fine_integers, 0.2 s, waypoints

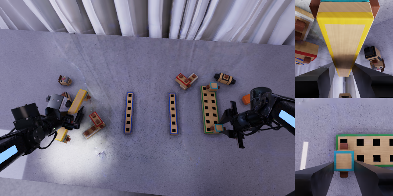R 329 -283 44, 1 34 -94, 100 -5 0, 31. L 370 319 74, 61 -16 -77, 25 97 0, 31. Camera 150 -6 709, 42 3 -91, 2 -100 -2
32941,-28303,4437,-20802,-19880,-3644,3103,36964,31867,7371,3096,24385,-1150,3128

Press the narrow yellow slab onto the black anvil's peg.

32941,-28303,4437,-20802,-19880,-3644,5372,36963,31866,7369,3114,24377,-1139,1741
